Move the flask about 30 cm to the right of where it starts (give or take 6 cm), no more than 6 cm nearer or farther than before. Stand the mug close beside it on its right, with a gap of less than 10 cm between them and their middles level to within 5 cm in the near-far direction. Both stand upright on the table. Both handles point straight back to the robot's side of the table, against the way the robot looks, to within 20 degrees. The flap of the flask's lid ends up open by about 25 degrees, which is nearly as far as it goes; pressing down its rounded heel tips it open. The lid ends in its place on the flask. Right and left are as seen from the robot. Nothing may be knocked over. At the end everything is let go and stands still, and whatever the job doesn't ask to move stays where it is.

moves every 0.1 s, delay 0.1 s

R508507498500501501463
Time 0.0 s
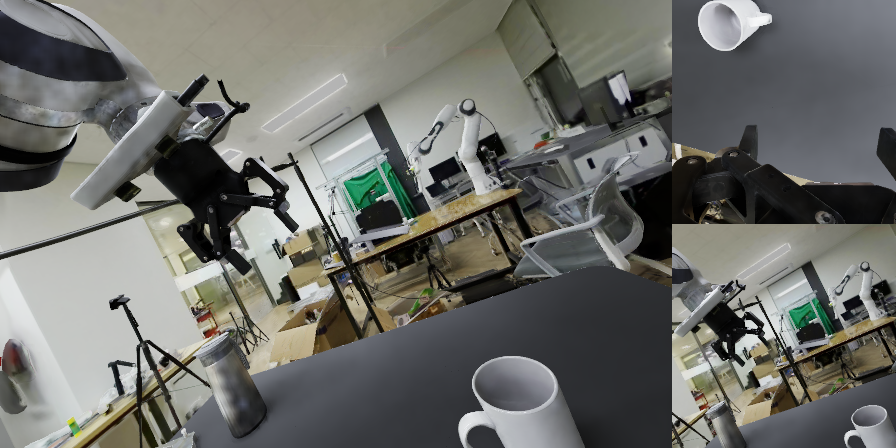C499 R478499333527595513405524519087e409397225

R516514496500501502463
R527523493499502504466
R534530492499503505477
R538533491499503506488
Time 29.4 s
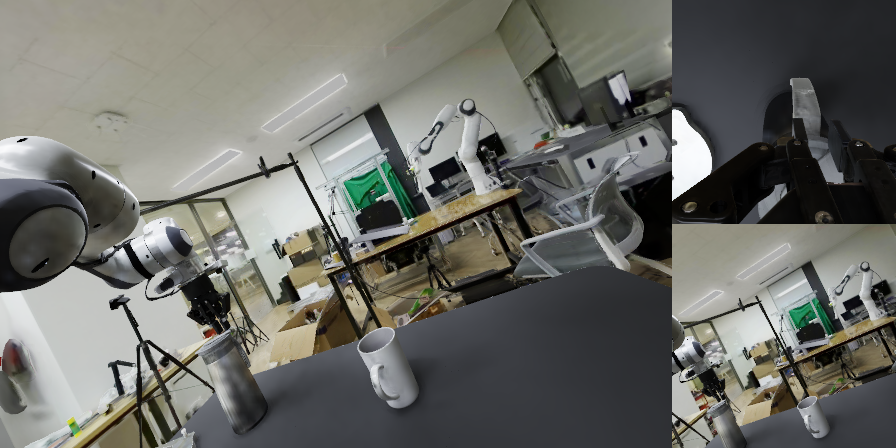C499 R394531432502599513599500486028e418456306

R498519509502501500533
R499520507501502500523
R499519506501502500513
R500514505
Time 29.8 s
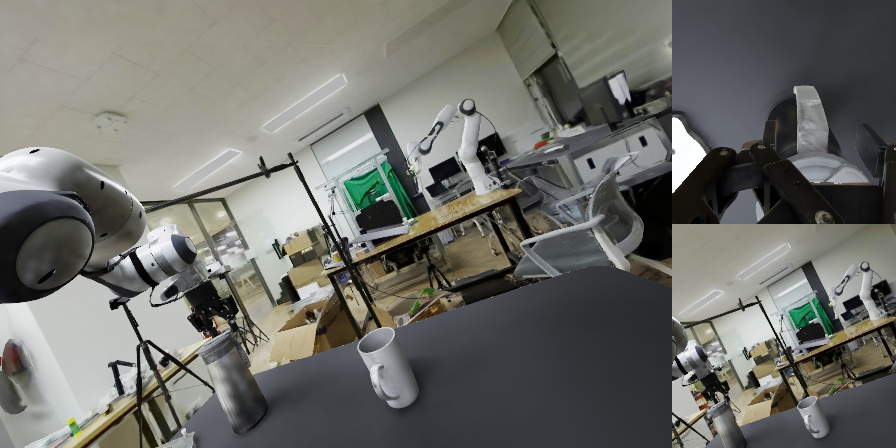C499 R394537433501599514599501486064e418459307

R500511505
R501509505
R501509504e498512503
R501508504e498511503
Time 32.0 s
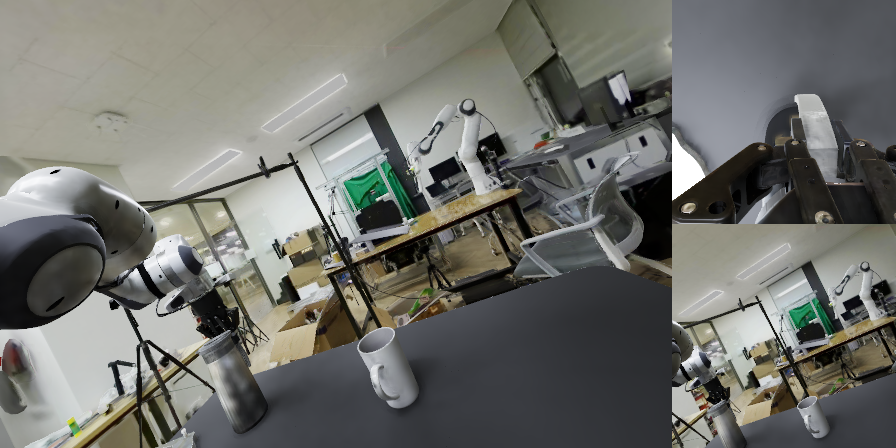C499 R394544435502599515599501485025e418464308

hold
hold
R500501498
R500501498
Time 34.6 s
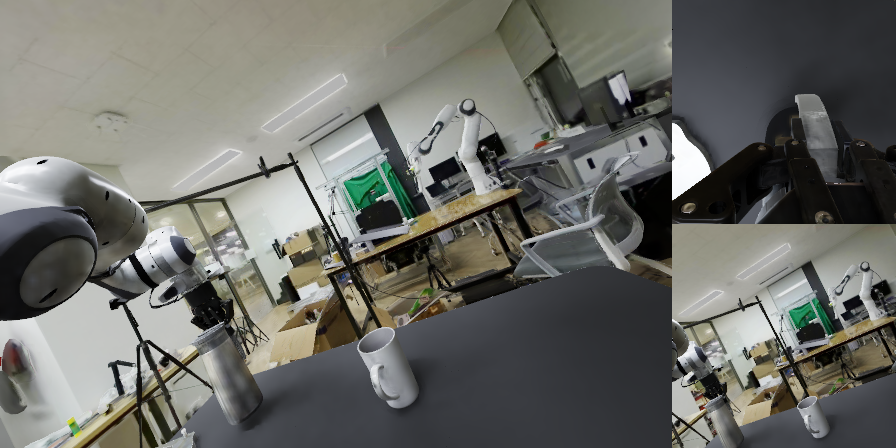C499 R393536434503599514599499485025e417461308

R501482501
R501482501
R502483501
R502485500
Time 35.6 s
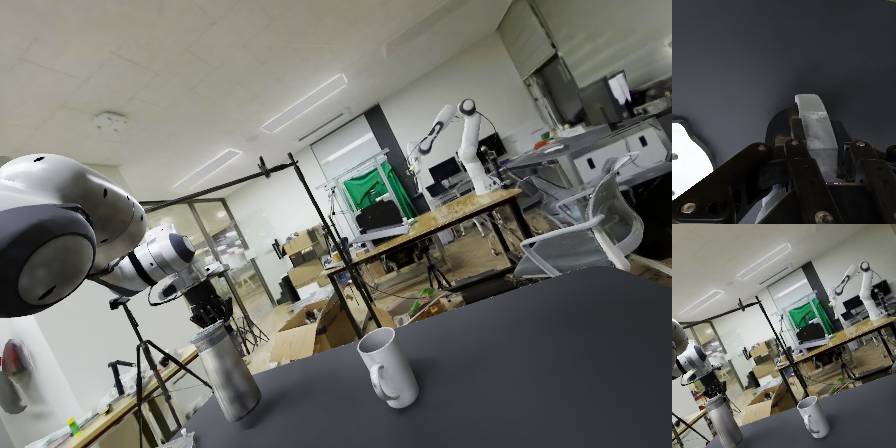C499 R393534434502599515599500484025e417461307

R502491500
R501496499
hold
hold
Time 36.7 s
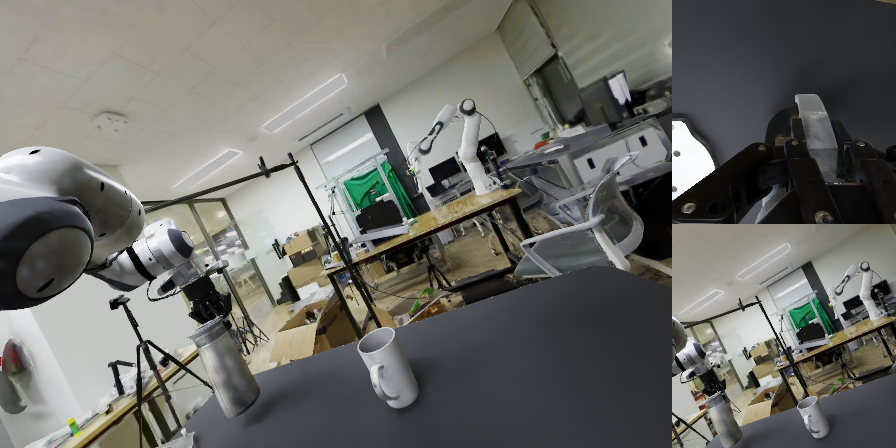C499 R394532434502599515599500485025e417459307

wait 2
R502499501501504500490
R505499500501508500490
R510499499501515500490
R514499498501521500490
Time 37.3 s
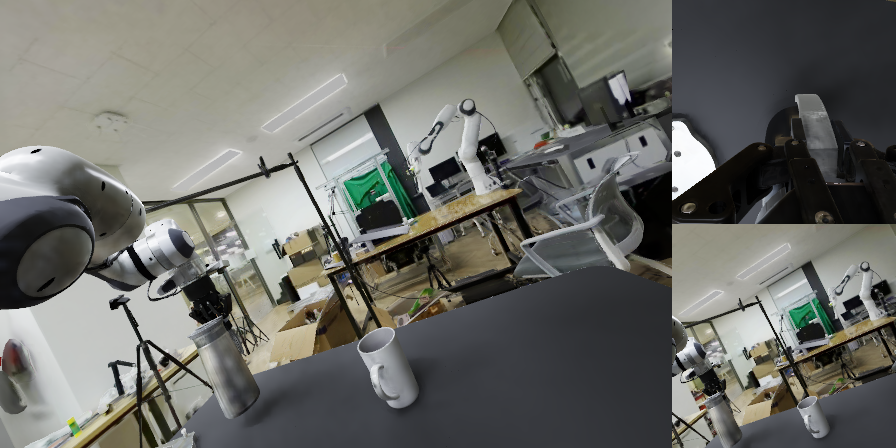C499 R394532434502599514598501482025e418459307

R518499495501525499490
R522500493500528499490
R525499491500529498490
R527499489501530498490
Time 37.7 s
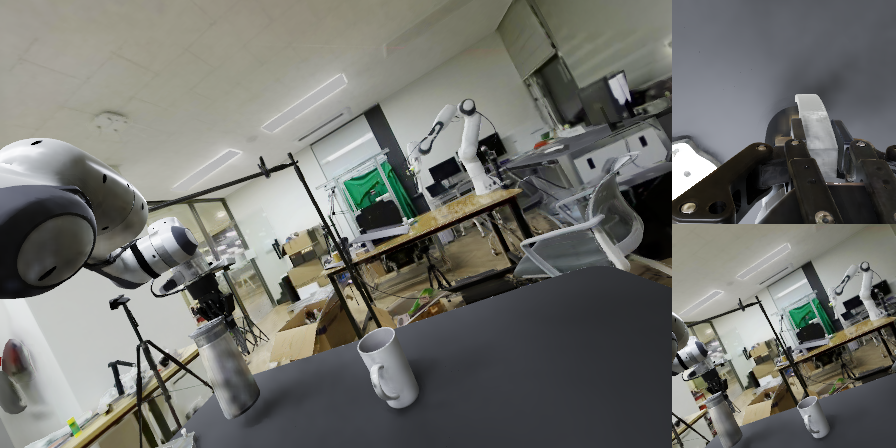C499 R399532432504599513592502460025e420457306

R529499486501530498490
R530498484501530498490
R531498483501530498490
R532498482501530498490
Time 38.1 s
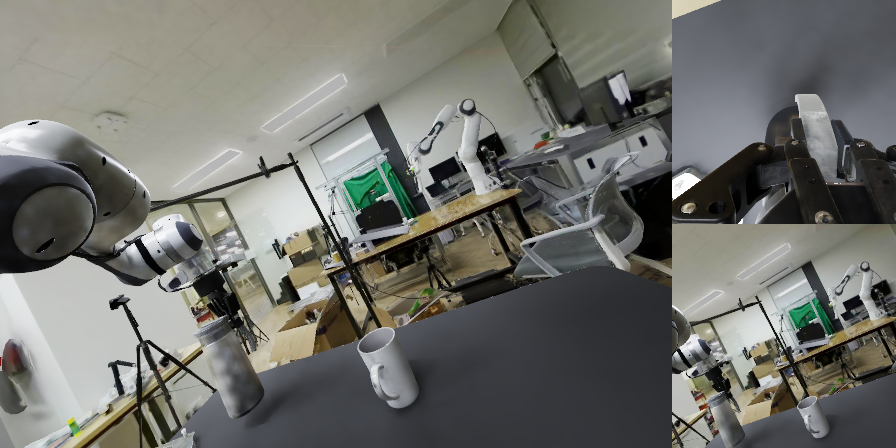C499 R407532428508599510577501436025e424453304

R533498480502530498490
R534498479502529498490
R535497477502529498490
R536496476502529498490
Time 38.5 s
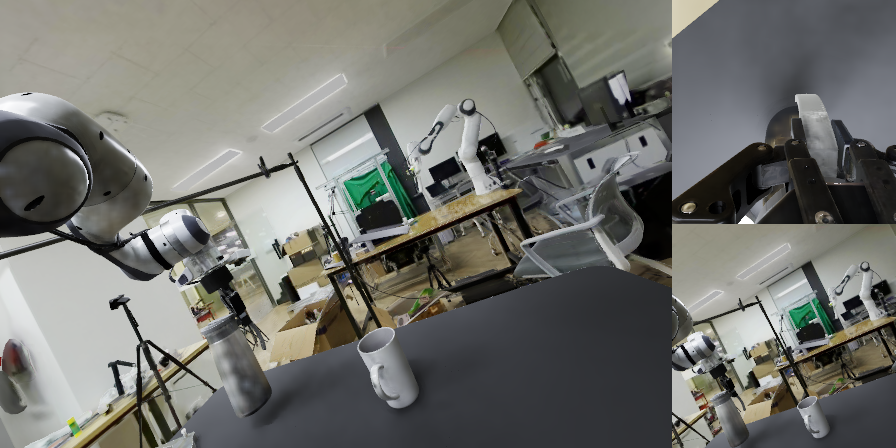C499 R417533422511599507555500417025e429447301

R536496475502529497490
R535496475502529497490
R534496475502529497490
R532495475503529498490
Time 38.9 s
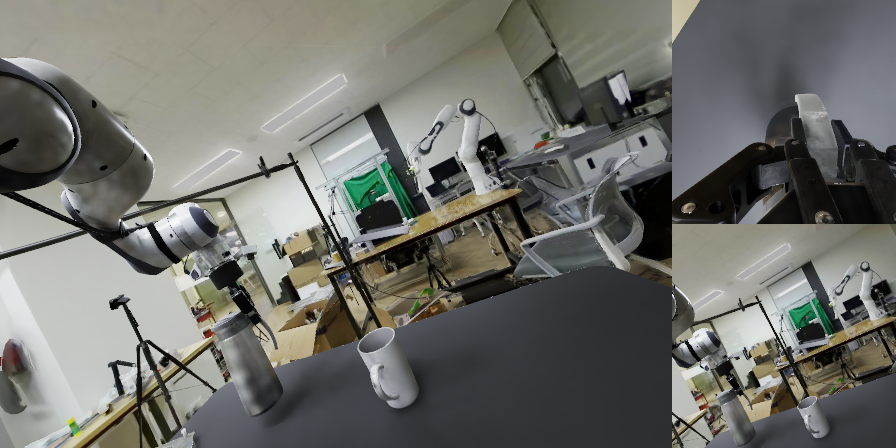C499 R428533414513599502529498404025e434441297

R531495476503529498490
R530494476503529498490
R529494476503529498490
R527494477503529498490
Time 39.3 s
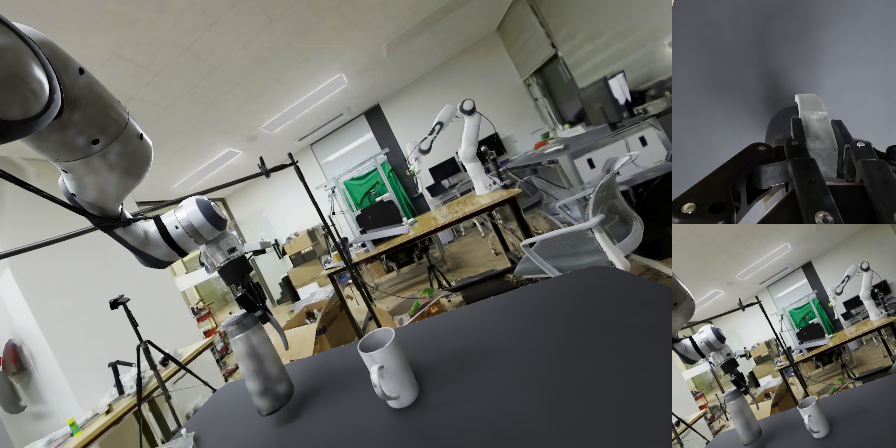C499 R437533406513599497501497400025e437436292

R526494477503529497490e497477484
R525494478503529497490e496477484
R524493479503529497490
R523492479503528497490
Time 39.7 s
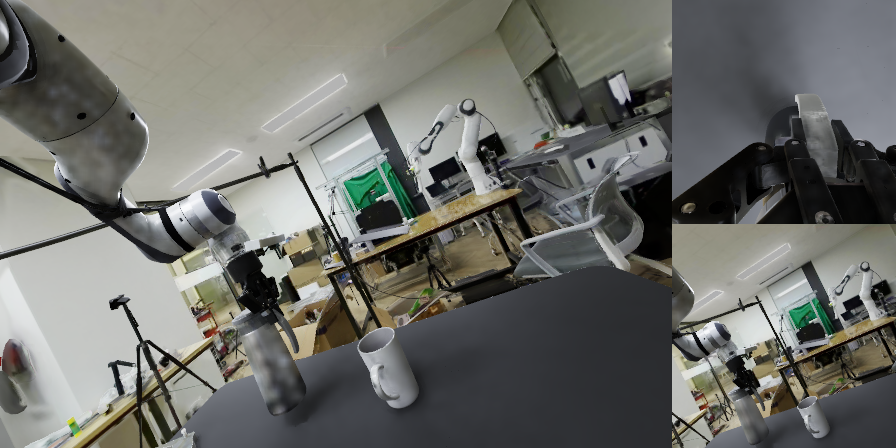C499 R445534397513599493472496404025e439431288

R522492480503528497490
R522492481504528497490
R521493482504529497490
R520493483504529497490
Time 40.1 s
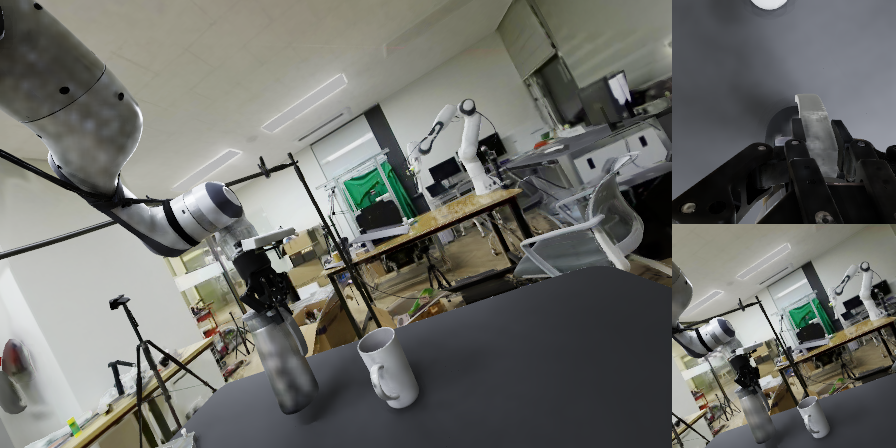C499 R452533389511599489446496416025e439427284

R519493484503528497490
R518494485503528498490
R515494487503528498490
R514494488503528497490
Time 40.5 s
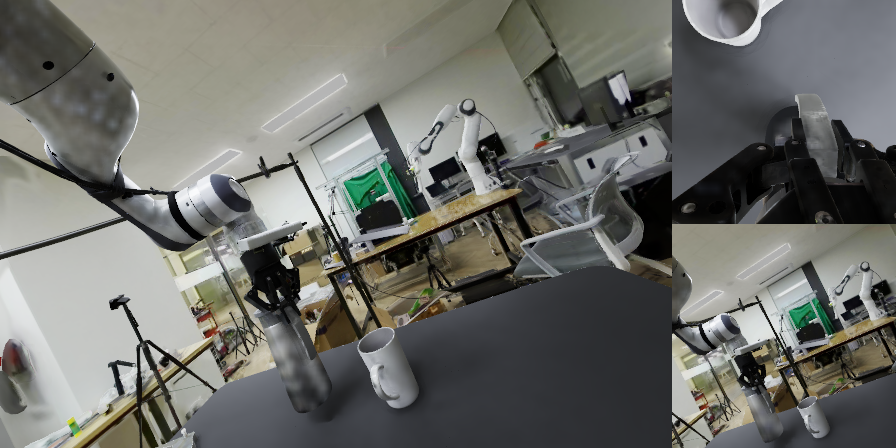C499 R458534382508599485425496434025e440424281

R511494490503528497490
R509494492503528497490
R506495494504528497490
R505495496504528497490
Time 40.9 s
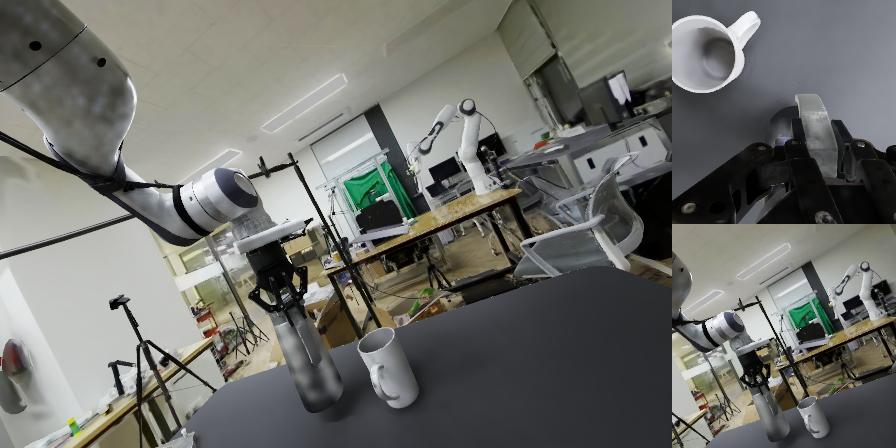C499 R461534376504598483409496458025e440422279

R502495498503528496490
R500494499503528496490
R497494502503528497490
R495494504503528497490
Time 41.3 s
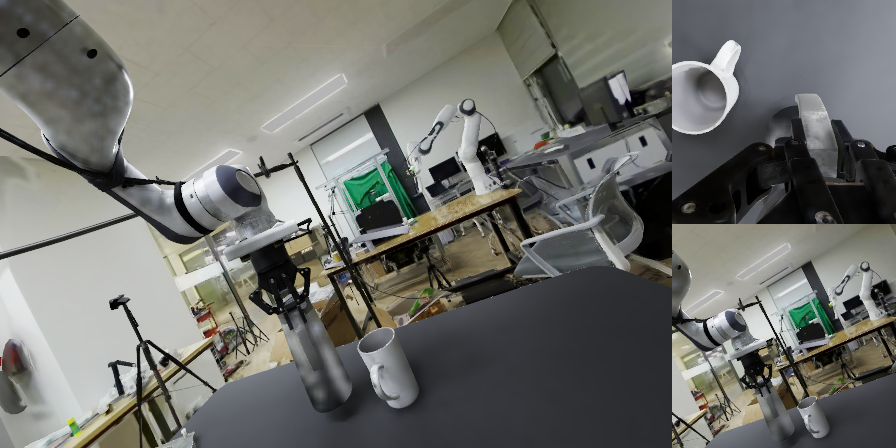C499 R462535373500598482401497485025e440421277

R494493506502527497490
R493493507502526496490
R493493509502522496490
R493493510502518496490
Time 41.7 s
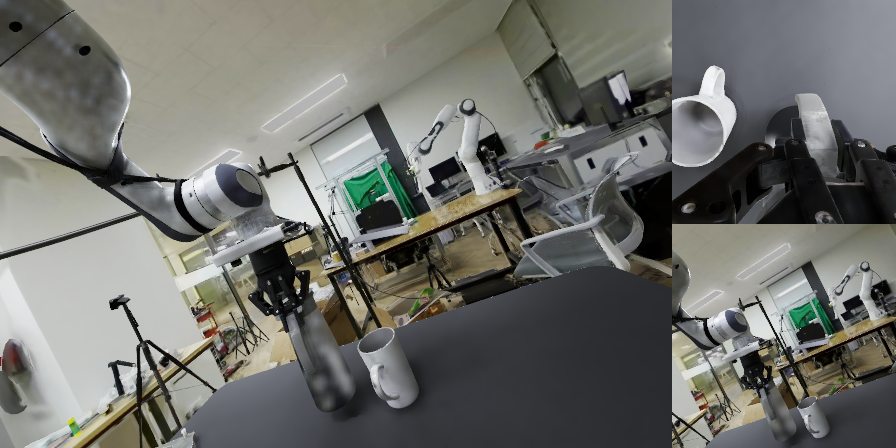C499 R460535372495598482401497512025e440420276

R495493510502512496490
R498493510503507496490
R500494509503503496490
R501494509503502496490
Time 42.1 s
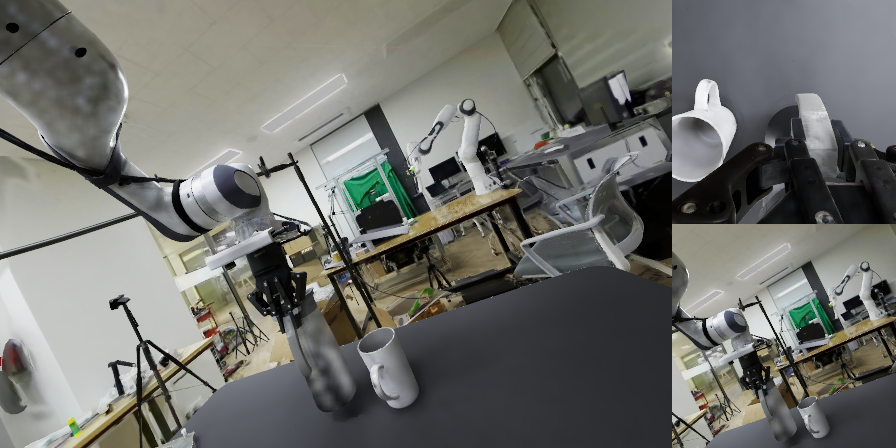C499 R458535372494598483403498524025e439420277

R501494509502501497490
R500493509502501497490
R500493510502501497490
R500493510502501497490
R500493509502501497490
R501493509502501497490
R501493509502501496490
R501493509502501496490
R501493510502501496490
R501493509502500496490
R501493509502500497490
R501493509502500497490
R501493509502500497490
R501493509502500497490
R501493509502500497490
R501494509502500497490
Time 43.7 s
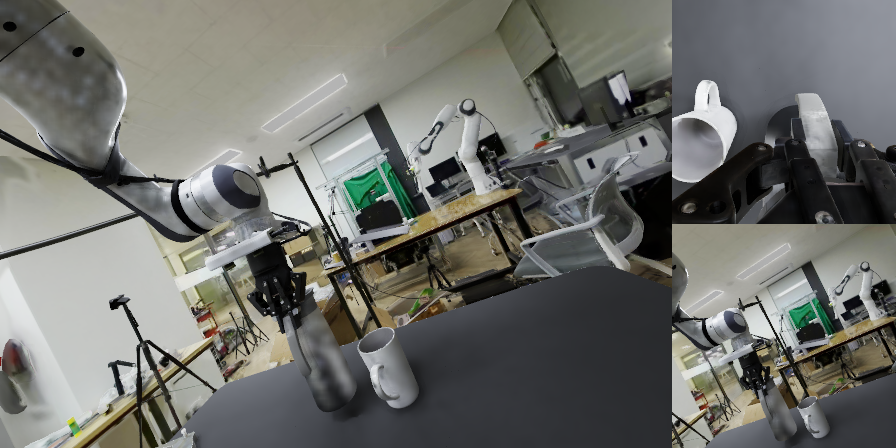C499 R458534372494598483403498525025e438419276

R501495508502501497490
R501498505
R502500504
R503501502
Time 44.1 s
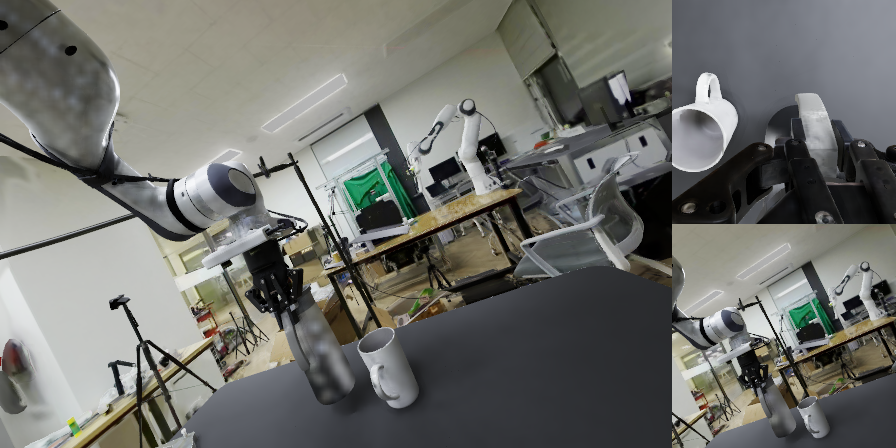C499 R458533374496599485403500525025e437419276

R503501502
R502501502
R502501502
R502501502
R502506502500503499490
R501511502500506499490
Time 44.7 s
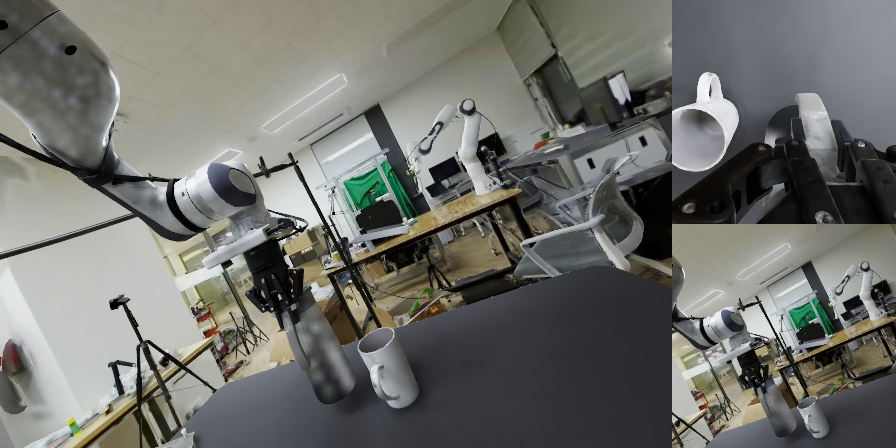C499 R458533374496599485403500526025e437419276

R501519502500510500490
R500526502500514500490
R499528502500512501490
R498526502500510501490
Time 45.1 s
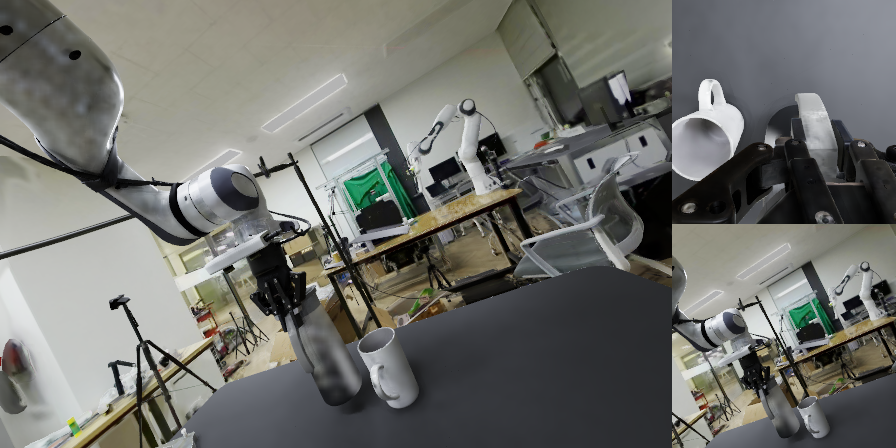C499 R459536374496599486406501535025e437419277

R498521502500506501490
R497516502500504501490
R497512502
R497511502
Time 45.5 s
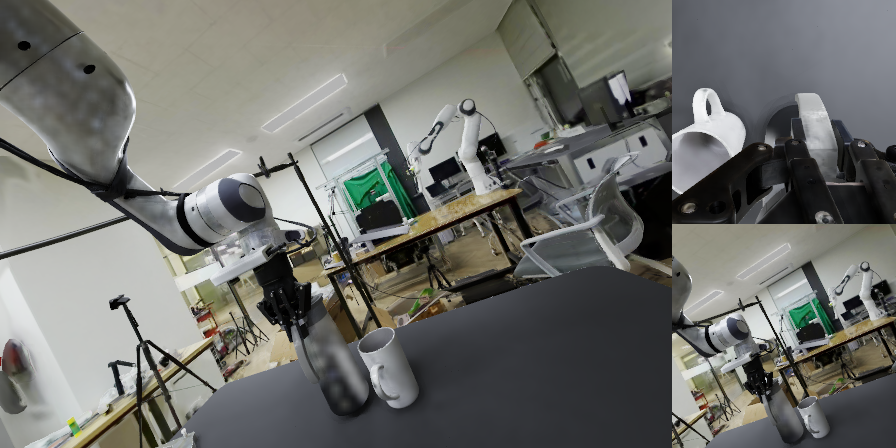C499 R459541374495599486409501541025e438421279

R497509502
R497509501
R498508501
R498507501
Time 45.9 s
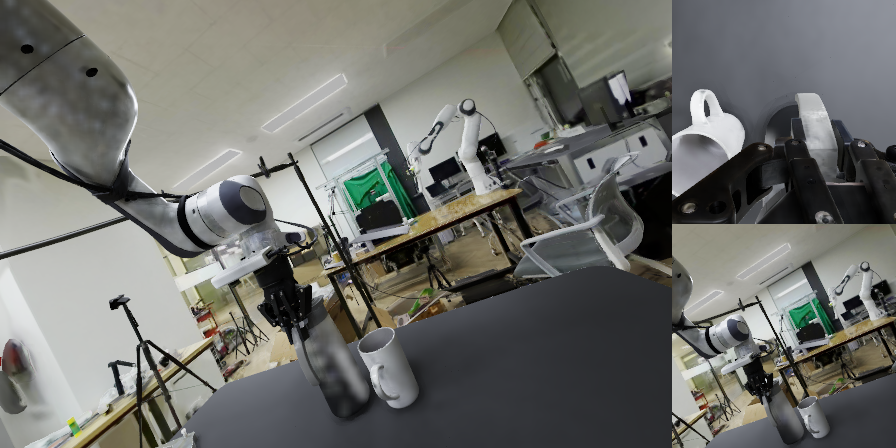C499 R459542374495599486409501541025e438421279

R498507501500500501540
R498506502500500501540
R498506501500500501540
R497507500500500501535
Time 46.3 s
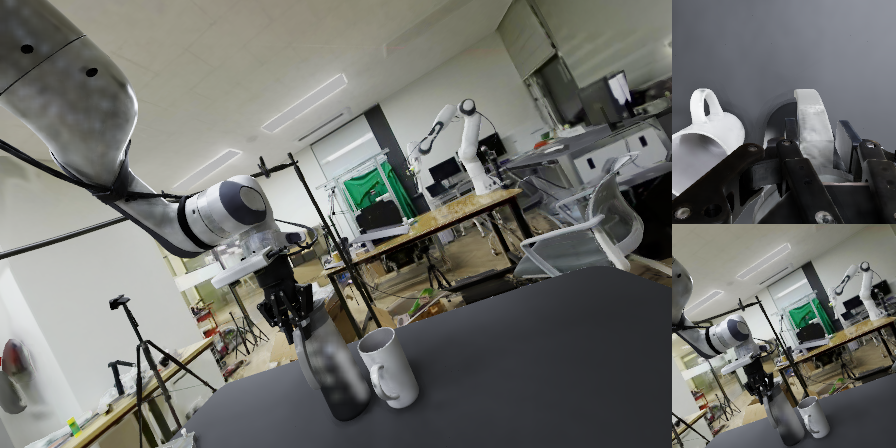C499 R459542374495599487409501542039e438421279

R497507500500500501525
R497508499499500501516
R497508498499500501506
R497508497
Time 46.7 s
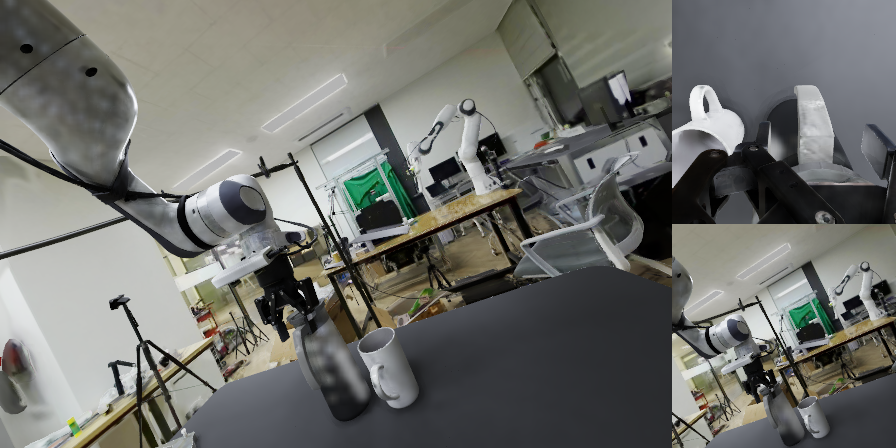C499 R459542375495599487409501542070e438421279

R497508497
R497508497
R497508497
R497508497
R497508497
R497507498
R497495496
R496483494
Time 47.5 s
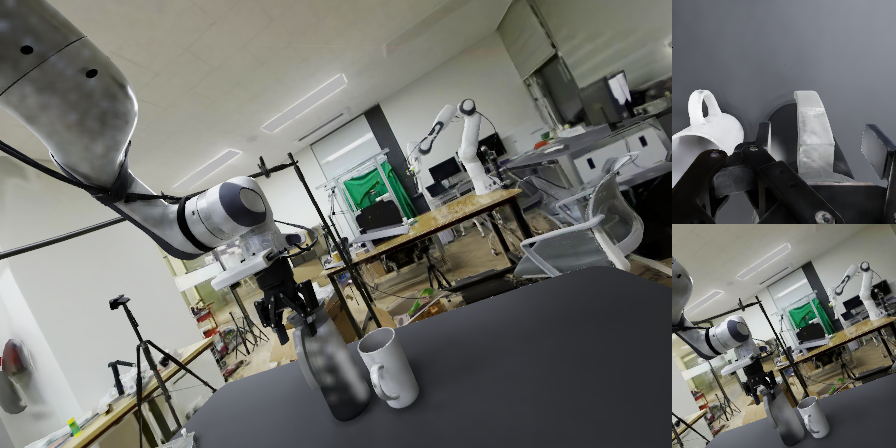C499 R458543374495599486409501541070e438421279

R496459492503500497500
R495438489506499492500
R503429501510499487460
R511430513513499483460
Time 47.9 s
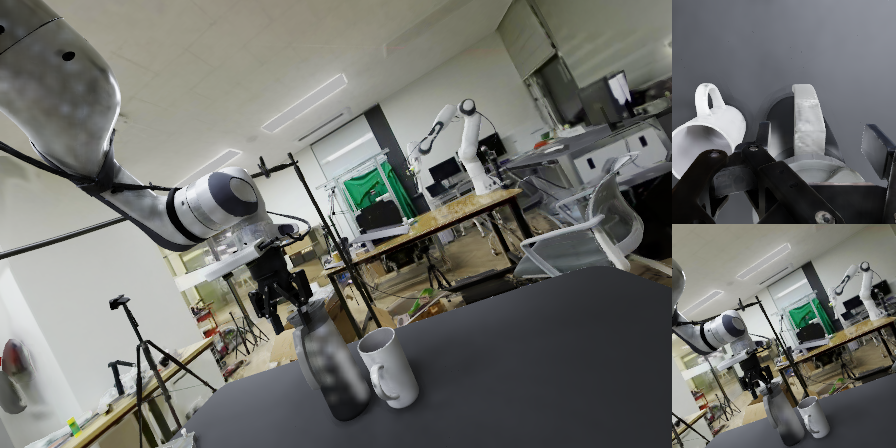C499 R458534375498600490409502542068e436418276

R519454522512499483460
R521479524510499485460
R521498524507499488460
R520506522505499491464
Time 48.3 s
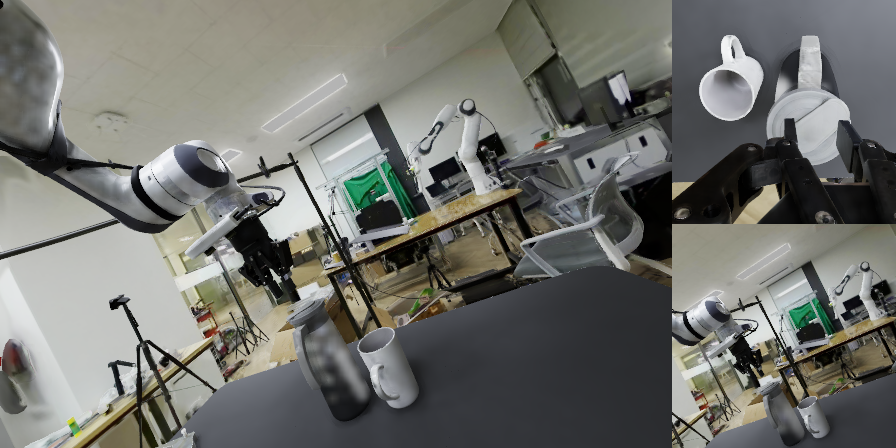C499 R462519381513599503410511542030e430411270

R518507520504499493475
R514505518503499494485
R513502517503500495500
R511501517502500496500
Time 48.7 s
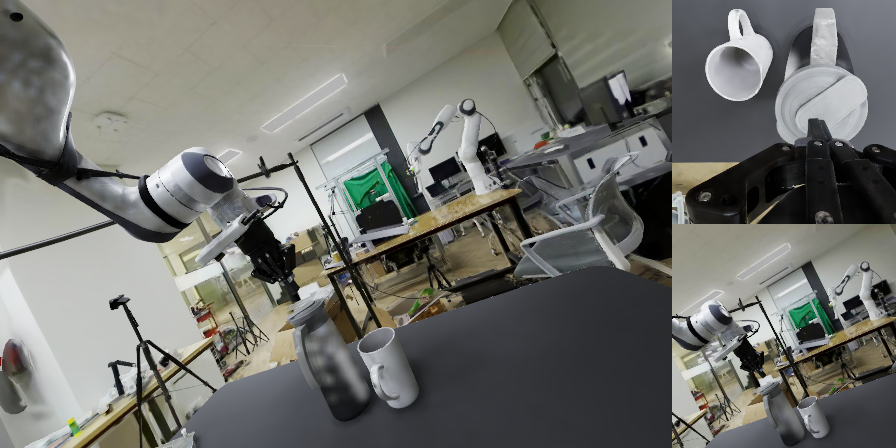C499 R465521385519598507411514542000e431413272

R511500516502499496500
R511500516502499496500
R512501516502499496500
R511501516501499496500
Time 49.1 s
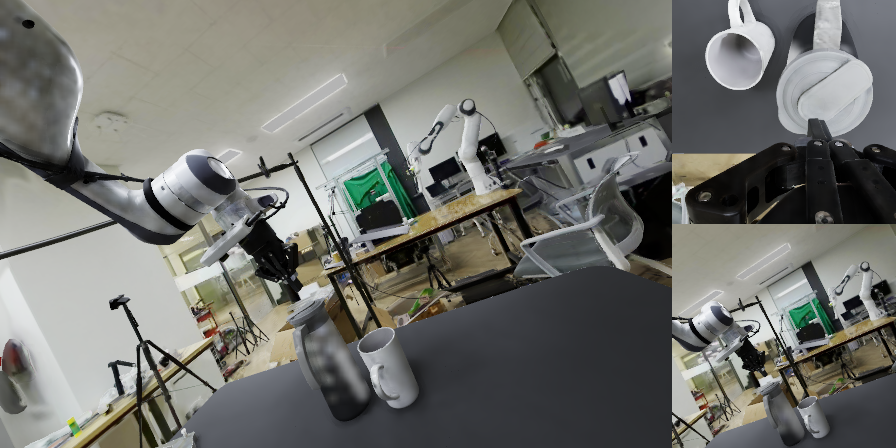C499 R467521388521597509411515543000e431414273

R510501514501499496500
R508501512500500497500
R507500509
R507500508
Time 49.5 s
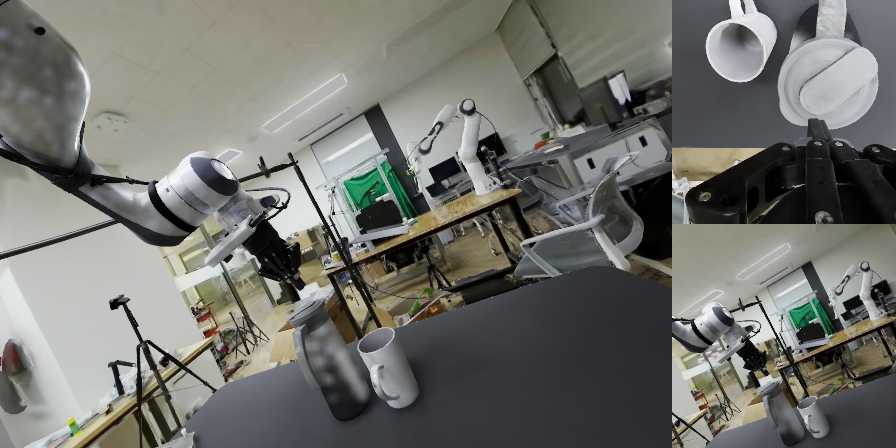C499 R468522390522597510411516543000e431415274

R507499506
R507499505
R506499505
R506500505
R506500505
